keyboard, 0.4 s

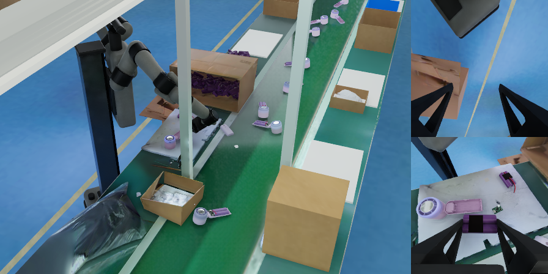R -59 1373 2005, -54 69 48, 65 -1 76, 66. L -527 1441 2543, 0 100 1, -98 0 19, 89. Base. Camera 1449, 0 58 81, 100 0 0

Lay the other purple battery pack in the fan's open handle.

R> a8 s11 q3 j1 x11
